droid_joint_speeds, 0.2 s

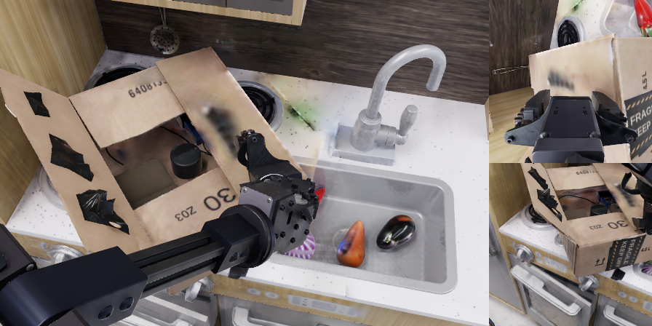R joints -29 11 27 75 48 -22, 367 -75 150, 70 42 -57, -49 -29 -82, 53. Camera 27 -161 624, 58 15 -80, 26 -97 0

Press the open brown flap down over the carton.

[0.01, -0.01, -0.02, -0.02, 0.00, 0.04, 0.00]
